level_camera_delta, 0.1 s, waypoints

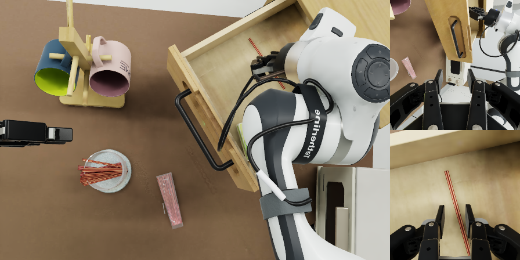R 217 769 221, -14 94 32, 94 3 33, 29. L -157 645 50, 90 43 1, 43 -90 1, 44. Camera 1010, 9 99 10, 100 -9 0

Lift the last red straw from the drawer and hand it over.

R505502501500499496501 L501501500500500500501
